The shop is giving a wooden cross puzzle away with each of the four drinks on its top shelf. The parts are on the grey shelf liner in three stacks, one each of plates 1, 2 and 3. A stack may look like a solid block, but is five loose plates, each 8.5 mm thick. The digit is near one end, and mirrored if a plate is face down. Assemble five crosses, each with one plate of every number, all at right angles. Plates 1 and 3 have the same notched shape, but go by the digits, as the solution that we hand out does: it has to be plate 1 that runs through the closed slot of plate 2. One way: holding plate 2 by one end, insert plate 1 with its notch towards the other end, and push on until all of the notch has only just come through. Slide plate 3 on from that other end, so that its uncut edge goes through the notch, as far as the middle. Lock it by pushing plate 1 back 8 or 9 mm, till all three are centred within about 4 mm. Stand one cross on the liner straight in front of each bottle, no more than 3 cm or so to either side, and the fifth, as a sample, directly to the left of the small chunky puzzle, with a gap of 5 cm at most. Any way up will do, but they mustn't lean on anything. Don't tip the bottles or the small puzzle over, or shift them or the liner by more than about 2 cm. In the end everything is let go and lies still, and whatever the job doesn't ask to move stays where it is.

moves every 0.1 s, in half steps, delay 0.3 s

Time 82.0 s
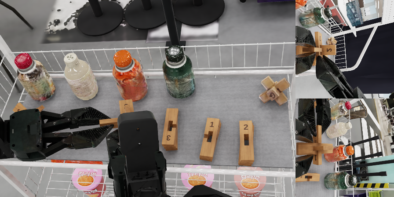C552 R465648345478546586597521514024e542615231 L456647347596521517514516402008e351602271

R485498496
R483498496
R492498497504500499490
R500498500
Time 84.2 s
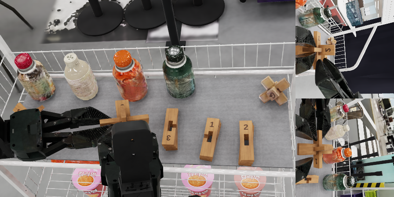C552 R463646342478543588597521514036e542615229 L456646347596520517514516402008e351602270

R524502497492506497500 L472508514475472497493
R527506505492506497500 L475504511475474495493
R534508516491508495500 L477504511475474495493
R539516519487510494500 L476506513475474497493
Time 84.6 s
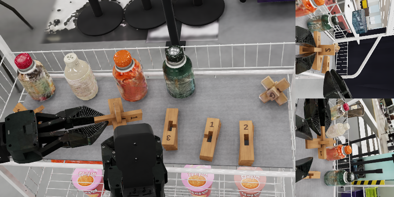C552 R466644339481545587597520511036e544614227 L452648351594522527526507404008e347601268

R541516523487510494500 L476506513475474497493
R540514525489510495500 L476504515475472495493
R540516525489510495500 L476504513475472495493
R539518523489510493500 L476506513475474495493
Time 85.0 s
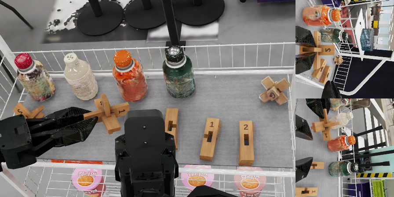C552 R473647341487553584598517504036e544613230 L446650355587526541545488412008e342599265

R541516523487510494500 L476504515475474495493
R539516523487510496500 L474506516475474497493
R542514525489512495500e485502520 L474504516475474497493
R539518523487512494500e483502520 L474504516475474497493
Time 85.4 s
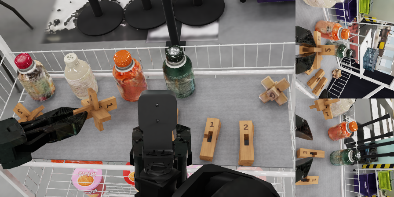C552 R480650346495560580599514496036e543612234 L440651359578533553562471427008e339598262

R539518521487510494500 L476504515475474495493e501508492
R541516523489510495500 L474504516477472495493e503510492
R541518523487510496500 L474506516477472495493
R539518523487510494500 L476506515475474497493
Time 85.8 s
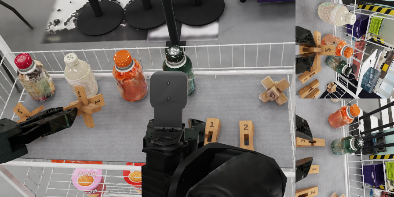C552 R488653350503567574599509488036e541612239 L433653363567542561574458448008e337597262

R539516523489510493500 L476504517475474497493
R537518519489510495500 L476502519477474495493
R531522518492508497500 L482514516483480496493
R524526517492506497500 L485528512488486498493
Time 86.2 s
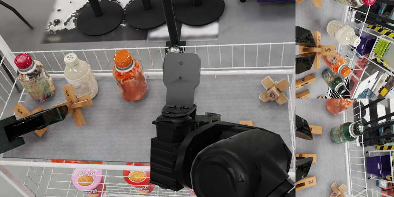C552 R496657355511572568598504480036e539610244 L427655366555553565582449473008e338598261

R515526510494504497500 L493534505494492499493
R507522507 L496530503
R503520504 L502530498
R503518504 L502526498
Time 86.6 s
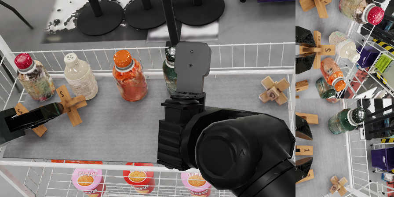C552 R501661358516576563597500475036e537609248 L423659369547559565583445490008e340600262

R502510502 L502514498
R500510500 L502510498
R500514502 L502508500
R500518502 L504512497
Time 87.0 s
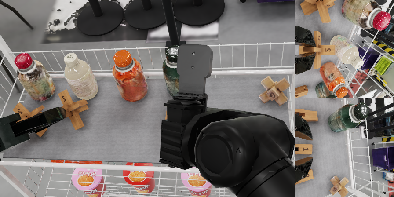C552 R502664359516576563597500475036e536609249 L423664369547559566583445491008e342601262

R502518502 L504512497
R502516502 L504512497
R502512500 L502508498500500500521
R500506500 L502504498500500500521
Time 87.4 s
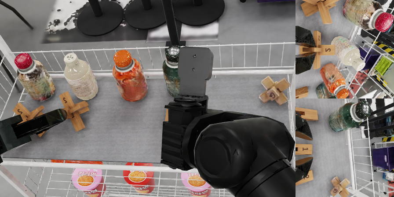C552 R502666360516576563597500475036e535609249 L423666369547559566583445491008e343602262

L502502498500500500517
L502502498500500500507
hold
hold
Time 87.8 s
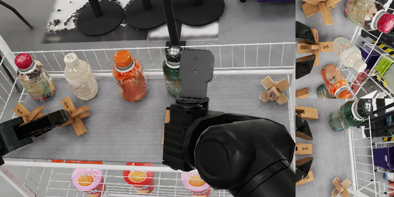C552 R503668360516576563597500475036e535609249 L423667369546559566583445491023e343602262

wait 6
R500520500 L490484485
R500540500 L480468472
R499544494 L488464467503498494500
R499536492 L503466465506498487500
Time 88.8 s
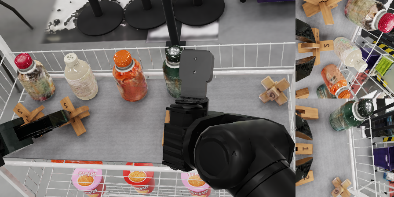C552 R502668360516576563597500475036e535610249 L423666368546559566583445491027e342602261

R499518496500502500464 L525478458508496481500
R501508496498502500464 L536480465511494476500
R500504498498500500473 L547486460512494472500
R502502498500500500476 L545486462514494472500
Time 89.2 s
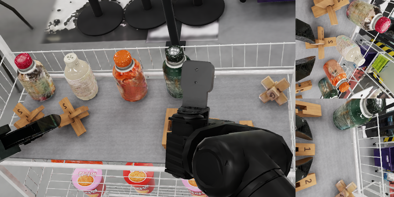C552 R502675360517576563597500475031e533611249 L422660362548554569580441491027e337600255

R502502498500500500476 L551488461513494474500
R501504496500500500476 L553488461513492474500
R500480498 L559488460512494472500
R500458498 L561492460511494474500
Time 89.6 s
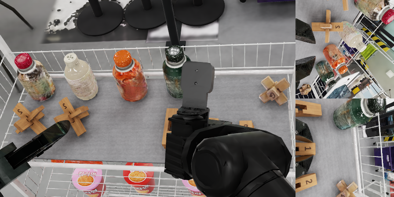C552 R502675360517576563597500474024e533611249 L431656355554537576568428487027e339606247

R499460504 L533498477506496485500e536532469
R491458505505504505490 L537498477504496487500e540532468
R482454500507506509490 L546490480510492483500
R482460502507506509490 L547496476506496483500
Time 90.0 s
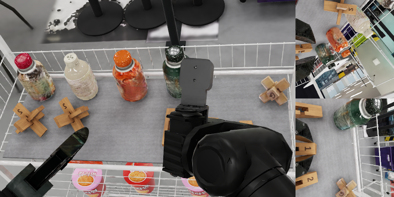C552 R502671359517577562597499474024e534610248 L443653347555520581555418483027e347615239

R471464498510508513490 L543502476506496485500
R461456497515512518490 L551492477510494483500
R459462495513510519490 L553500471506496485500
R463462495512510517490e477524477 L547500476506496487500
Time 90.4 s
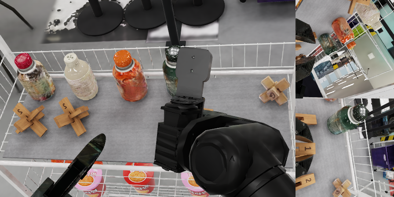C552 R499664360516575564595506470024e534611247 L451651343554509584546413480027e357622234

R465460497512512517490e475524477 L547496478508496485500
R465464497512510517490 L547500476506498487500
R480476499508508511490 L526504484503498494500
R481480496507506509490 L518502498501498496500
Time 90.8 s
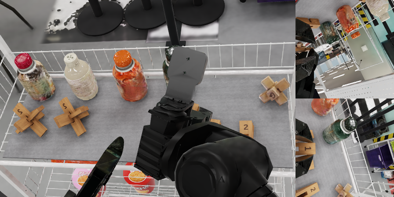C552 R492656359512571570591520464024e531615243 L462648338552498586536410476027e368626230

R482478498507506509490 L517500508
R482480498505506509490 L517498510502500498500
R486482500505506507490 L511498511
R488484500505504505490 L509500509502500498500
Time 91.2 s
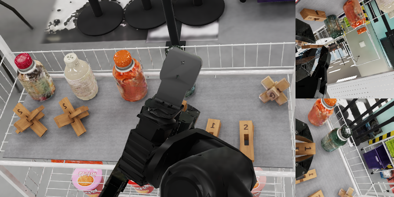C552 R487651358511567573587529461024e527618241 L468648336550493586531408475027e376628228

R490486499505504505490e506498499 L509498507e507500523
R490486499505504505490e508496501 L509498507502498498500e503500526
R490486499504502503490 L511498507
R490486499 L511500505
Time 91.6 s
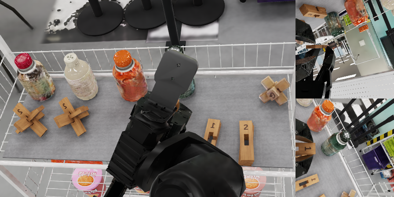C552 R484648358510566575584535458024e525619240 L471648337550491586529408474027e379629229

R494492501 L503500504
R496496501
hold
hold
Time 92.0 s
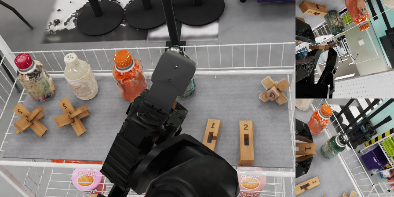C552 R483647358510564576583537458024e526619240 L473647338549490587529408473027e380629232

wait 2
L506504515498496498500
L510506529496494499500
L514500532
L510500531
L506500517498498500473e505498524
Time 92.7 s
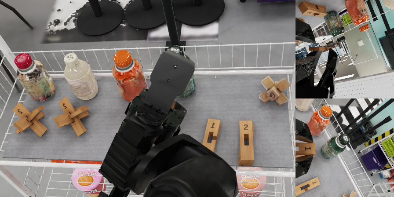C552 R482646358510564576583537458024e526619240 L473648340548491587529408475027e382629233

L501502506498498500473e498498516
L504500499500502502481
L502502500500502502493
L502502500500500500493
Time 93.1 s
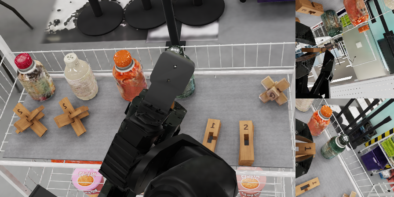C552 R482646358510564576583537458024e526619240 L475648345546492588529407476013e385629237

L502502498500500500493
R500500500500500502518
R500500500500500502518
R500500500500500500516
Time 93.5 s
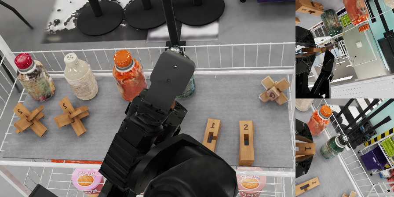C552 R483646358510564576583537458024e526619240 L475648345546492588529407476008e384629238

R502500500500502500508
hold
Re508496503
Re508496503
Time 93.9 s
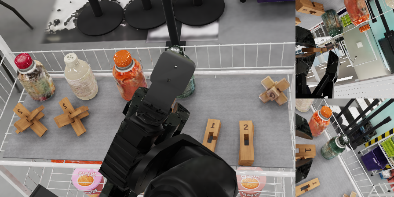C552 R482646358509564576582538458040e526619240 L475648345547492588529407476008e385629238

hold
R502484484
R500468466500498498500
R518480465503492492500 L488494502501514494493
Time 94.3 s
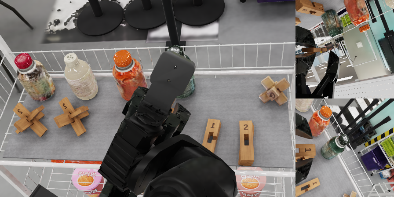C552 R482646358510564576582538458041e527618240 L475648345546492588529408476008e384629238

R539500475502488488500 L476488503504528487493
R558522480500486482500 L465482511506528487493
R561526488501484480500 L475478509507526489493
R549526490502488484500 L483484506505520491493
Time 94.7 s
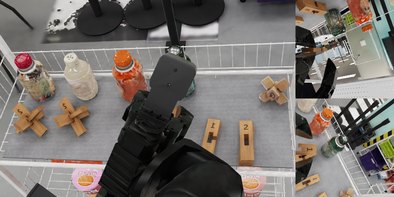C552 R485643352510563577585535461041e531618237 L474648344553490584525407474008e380628239

R549528490502488484500 L481484509505518491493
R553532487502484482500 L480486505505524489493
R553528489500488484500 L477488509505518491493
R551528487500488484500 L479488511505518491493
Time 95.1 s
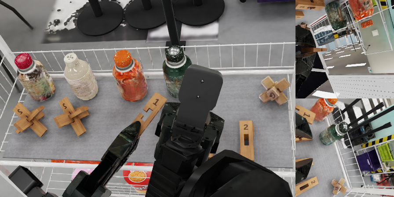C552 R496647350510561579592524470041e542614232 L469646345566483573512406467008e369625244

R557532488499484480500e535480473 L480488505503524490493
R553532487500488482500e527484476 L475492511503518494493
R544530494500492488500 L479490509505518493493
R538534497501492490500 L482488504505520491493
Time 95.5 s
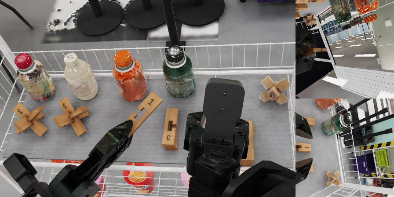C552 R507653349509558581597512481041e550609228 L466643345575475561499407464008e364622249

R536534495499494490500 L477492511503518494493
R522524495499496494500 L487496508501512496493
R508520501 L491496505501508496493
R503524504 L492494503501510496493
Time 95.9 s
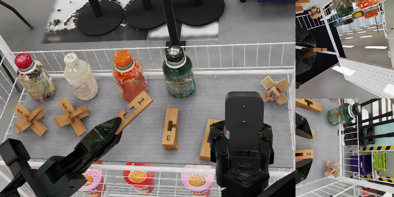C552 R515658348509557582599502488041e554606224 L461642345581469549489408462008e362618256

R501524504 L493494505501510496493
R501518504 L491492505501508496493
R503514506 L494494503501506496493
R501514506 L494494503501506496493
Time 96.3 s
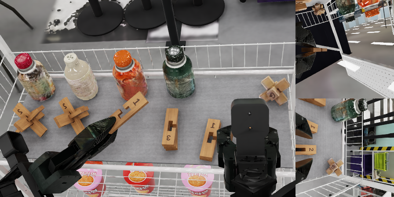C552 R517663348509557582599500489041e555606224 L459641346584466543483409462008e362616260

R503514506 L496494503502506498493
R501514504500500498500 L495496505502506498493
R501506504 L498496502
hold
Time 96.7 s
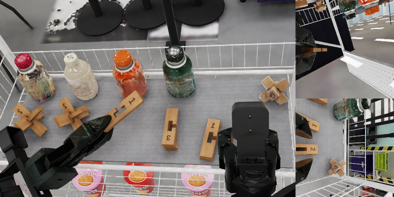C552 R518666349509557582599500489041e553607224 L458640346585464538479410462008e363615263

L502496500
L502496500
L502496500
hold
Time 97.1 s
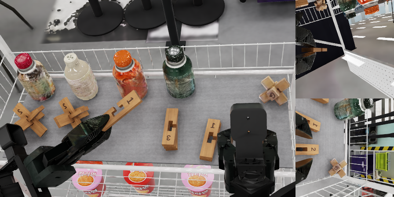C552 R518667350509557582599499489041e553608225 L457640346585463536477410462008e364615264

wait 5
R502520500
R502542500
R497546496
R497536494
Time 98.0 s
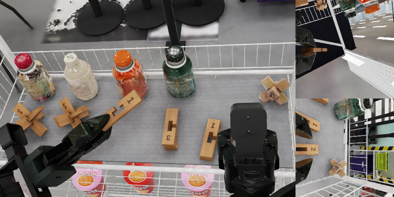C552 R518668350509557582599499489041e552608225 L457640346585463536477410462008e364615264

R497516496500500500460
R497508496500500500460
R498502498500500502467
R498502498498500502476
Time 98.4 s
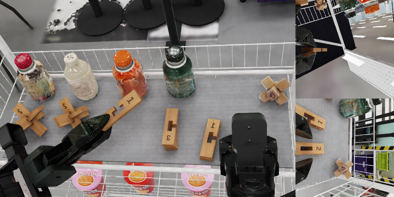C552 R518674350510557582599499489037e550610225 L457640346585463536477410462008e364615264

R498502498498500500476
R498502498500500500476
R498478498
R498454498
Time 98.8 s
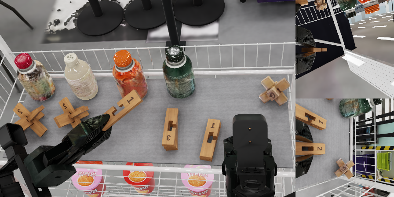C552 R518675350509557582599500489024e550610225 L457640346585463536477410462008e364615264

R489436506503494508490
R475436511506490515490
R465442511509484521490
R455444512510480527490
